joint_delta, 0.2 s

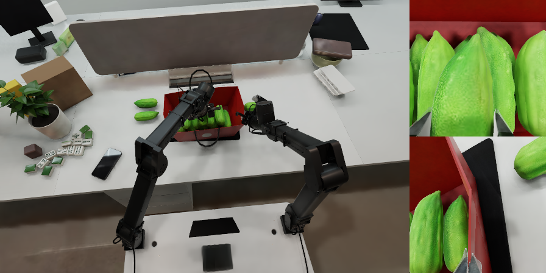R joints 12 99 60 -2 -8 37, 457 -186 110, 71 28 -65, -15 -84 -53, 3. L joints -35 138 136 -62 -11 -33, 485 5 121, 43 -9 -90, -1 -99 10, 48. Camera -99 29 918, 50 -3 -86, -9 -100 -2

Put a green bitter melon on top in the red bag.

R500500500500500500497 L502509506514480495456
